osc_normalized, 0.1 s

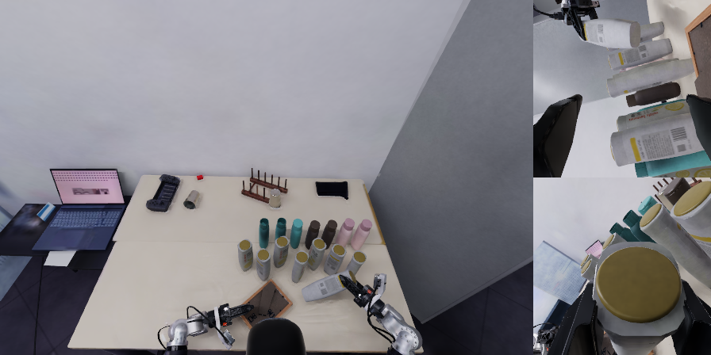R 278 -235 201, 79 60 -6, 37 -56 -74, 36. L 218 73 124, 25 -97 -2, 27 9 -96, 76. Camera -43 44 1009, 69 -4 -72, -4 -100 2

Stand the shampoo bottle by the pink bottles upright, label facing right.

[0.001, -0.088, 0.041, -0.101, -0.011, -0.027, 0.65, 0.001, 0.002, 0.000, 0.005, 0.000, 0.000, -0.84]
